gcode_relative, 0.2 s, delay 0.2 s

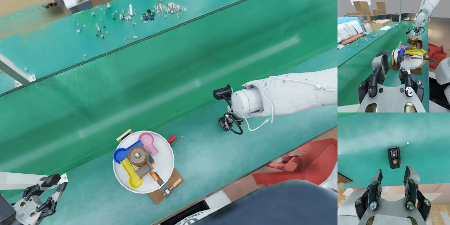R 324 -336 81, 2 1 -100, -12 -99 -1, 60. L 346 271 331, 43 -90 -8, -90 -43 0, 19. Camera 216 4 910, 29 -14 -95, -44 -90 0

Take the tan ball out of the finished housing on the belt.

T1 G91 G1 X0.1 Y-1.6 Z-5.8 A-0.1 B0.1 C-0.1 S59.7
T2 G91 G1 X0.0 Y0.0 Z0.0 A0.0 B0.0 C0.0 S19.7
